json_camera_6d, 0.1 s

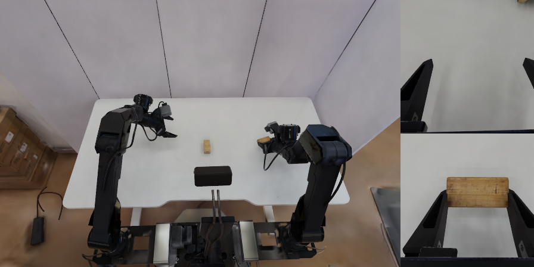R 298 39 1022, -25 -15 96, 94 -29 20, 59. L -128 -29 1040, 73 21 65, 25 80 -54, 96. Camera 919, 0 -56 -83
{"right": {"position": [0.298, 0.039, 1.022], "rotation": [-0.249, -0.944, -0.218, 0.936, -0.293, 0.198], "gripper": 0.059}, "left": {"position": [-0.128, -0.029, 1.040], "rotation": [0.634, -0.556, -0.537, 0.249, 0.804, -0.540], "gripper": 0.096}}

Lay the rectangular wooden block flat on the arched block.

{"right": {"position": [0.272, 0.038, 1.020], "rotation": [-0.361, -0.898, -0.250, 0.860, -0.425, 0.284], "gripper": 0.019}, "left": {"position": [-0.163, -0.041, 1.052], "rotation": [0.625, -0.583, -0.519, 0.298, 0.793, -0.531], "gripper": 0.097}}
